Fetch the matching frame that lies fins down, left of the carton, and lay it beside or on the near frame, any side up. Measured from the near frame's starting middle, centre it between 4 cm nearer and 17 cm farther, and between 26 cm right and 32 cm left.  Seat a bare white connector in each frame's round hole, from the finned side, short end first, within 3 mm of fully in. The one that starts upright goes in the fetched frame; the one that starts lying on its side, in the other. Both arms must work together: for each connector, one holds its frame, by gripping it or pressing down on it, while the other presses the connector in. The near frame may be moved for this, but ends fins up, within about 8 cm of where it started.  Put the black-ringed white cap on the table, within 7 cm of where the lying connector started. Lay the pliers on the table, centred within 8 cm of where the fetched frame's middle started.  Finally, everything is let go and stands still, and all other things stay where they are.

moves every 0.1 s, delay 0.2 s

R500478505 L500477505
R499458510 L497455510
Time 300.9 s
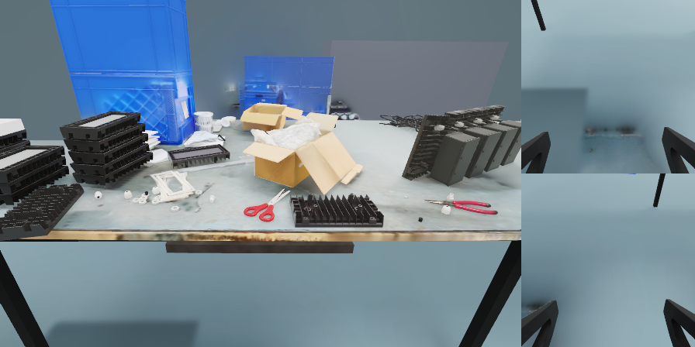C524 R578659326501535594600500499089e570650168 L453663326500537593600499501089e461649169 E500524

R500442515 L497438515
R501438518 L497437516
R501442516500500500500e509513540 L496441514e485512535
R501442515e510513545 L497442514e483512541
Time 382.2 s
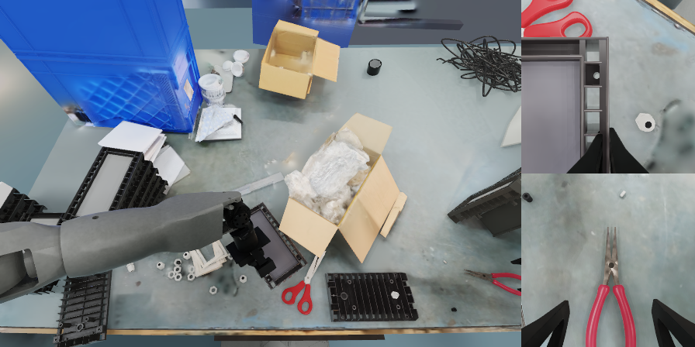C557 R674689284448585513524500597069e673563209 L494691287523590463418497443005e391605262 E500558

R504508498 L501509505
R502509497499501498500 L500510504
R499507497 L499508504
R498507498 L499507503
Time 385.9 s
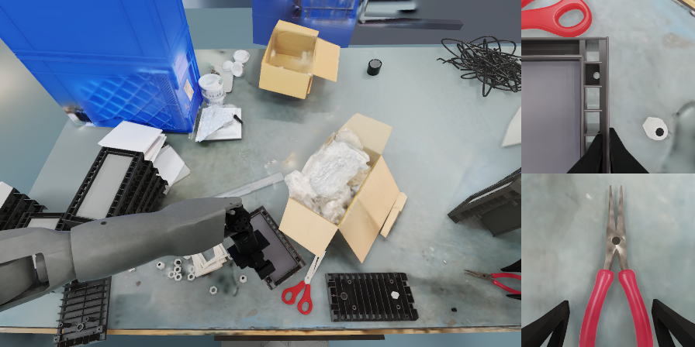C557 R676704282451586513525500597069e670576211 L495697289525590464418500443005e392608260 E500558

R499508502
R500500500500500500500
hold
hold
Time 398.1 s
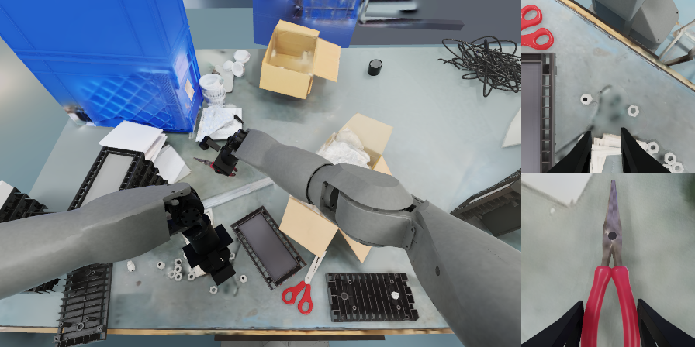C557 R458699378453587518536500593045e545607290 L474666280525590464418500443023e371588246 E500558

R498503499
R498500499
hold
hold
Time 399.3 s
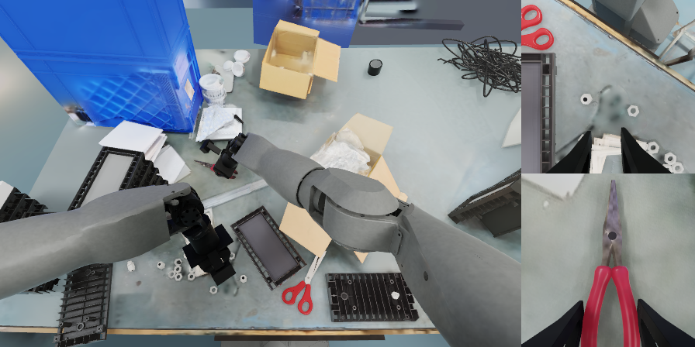C557 R458703377453586518536500593045e539608288 L474666280525590464418500443023e371588246 E500558

R498506499
R499506499
R500500500500500500500
R500500500
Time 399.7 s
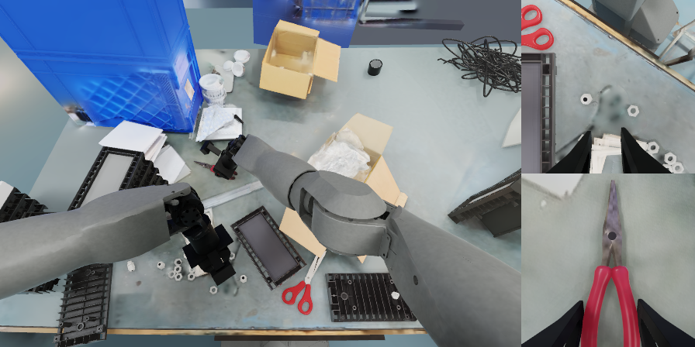C557 R457704378452586519535499594045e534607286 L474666280525590464418500443023e371588246 E500558

hold
R505502504
R504501501500501499520
R503501500500501499520e509502503
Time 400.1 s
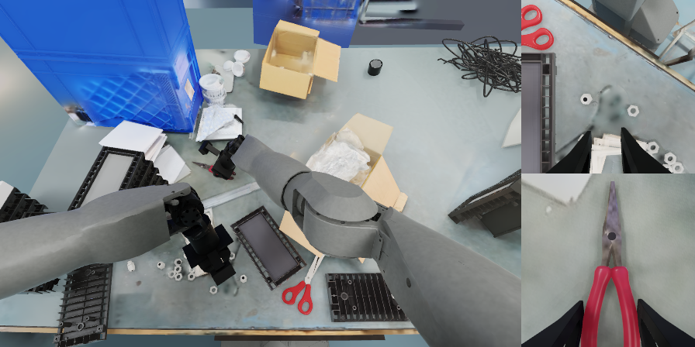C557 R456704378451585518535500594045e531607285 L474666280525590464418500443023e371588246 E500558

R502501500500500499513
R508502504
R506501503e508502502
R504501501e510503502
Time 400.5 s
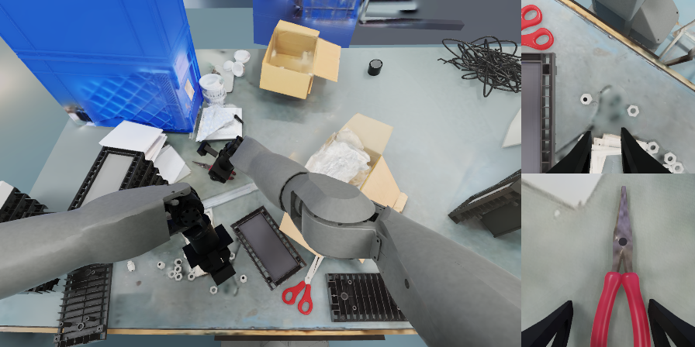C557 R454705376451585517534501594063e531607285 L474666280525590464418500443023e371588246 E500558

R505500502e507503501
R504491499
R504484494499499501500
R508465494e571502520
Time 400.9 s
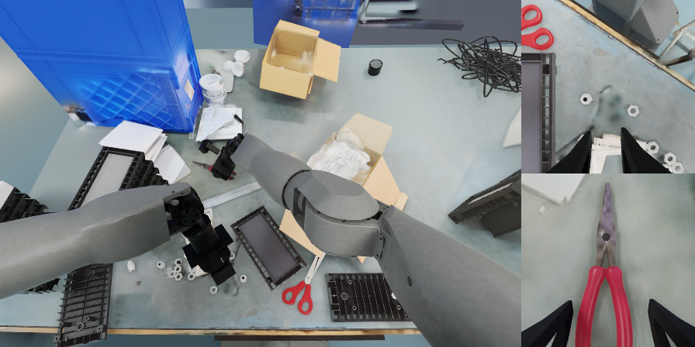C557 R456704378453586519535499594063e536607287 L474666280525590464418500443023e371588246 E500558

R516451499e573497520
R519443501e569493518
R518438502e561489516
R513449502e544489512
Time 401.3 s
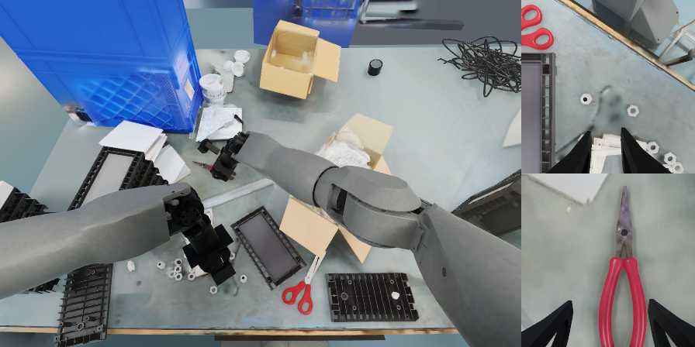C557 R459694374452586516534501594063e554607291 L474666280525590464418500443023e371588246 E500558

R509464502
R506483503
R498491498
R495495497
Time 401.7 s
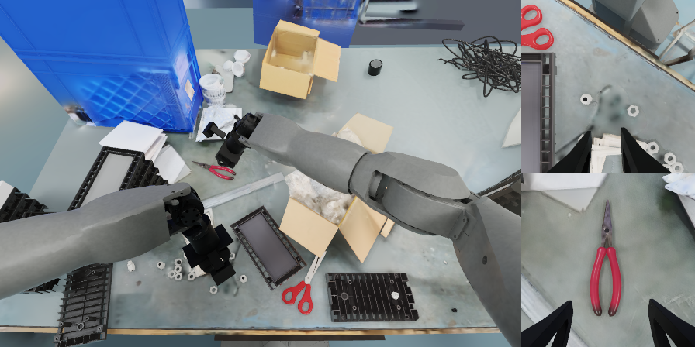C557 R465679376453586519535499594063e567604295 L474666280525590464418500443023e371588246 E500558

R495495498
R496496498
R496496498
R497496499
R498497499
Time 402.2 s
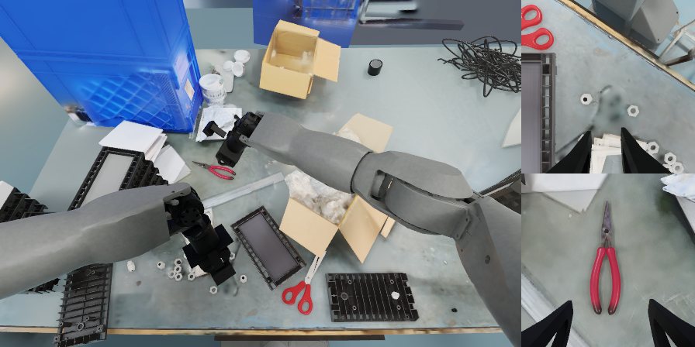C557 R464679376452586518535499594063e568604295 L474666280525590464418500443023e371588246 E500558

R499498500
hold
hold
hold
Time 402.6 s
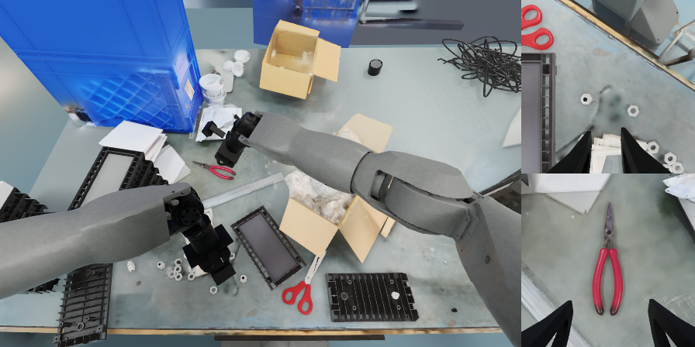C557 R464679375452586518535499594063e568604295 L474666280525590464418500443023e371588246 E500558

hold
hold
hold
hold
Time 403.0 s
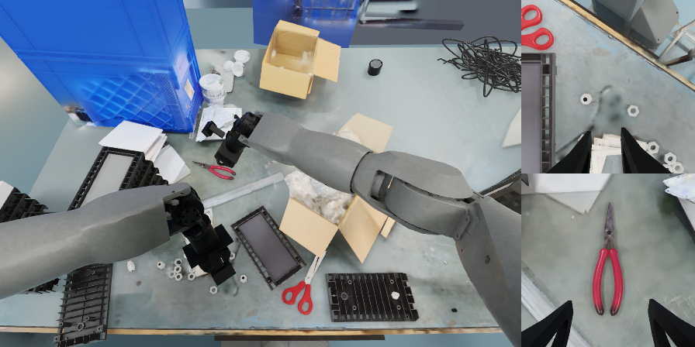C557 R464679375452586518534499594063e568604295 L474666280525590464418500443023e371588246 E500558

hold
hold
hold
hold
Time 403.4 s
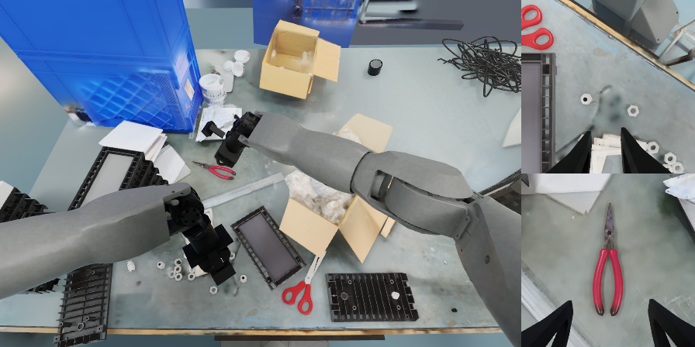C557 R464679375452586518534499594063e568604295 L474666280525590464418500443023e371588246 E500558

done
